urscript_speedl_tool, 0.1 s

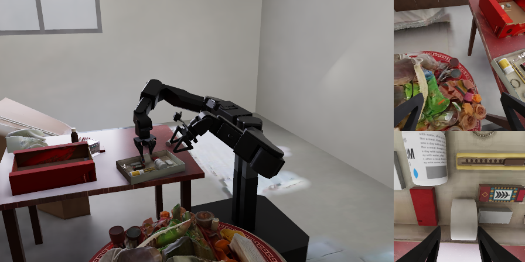R -264 729 1653, 2 100 1, -85 3 -53, 47. L -93 547 1321, -78 61 -15, -19 0 98, 99. Base. Camera 803, 0 34 94, 100 0 0

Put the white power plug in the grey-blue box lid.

speedl(in_tool([-0.095, -0.043, -0.102, -0.05, 0.07, -0.20]), a=5) # right
rq_move(132) # right
speedl(in_tool([0.000, 0.000, 0.000, 0.00, 0.00, 0.00]), a=5) # left
rq_move(2) # left
set_base([0.000, 0.000, 0.00])
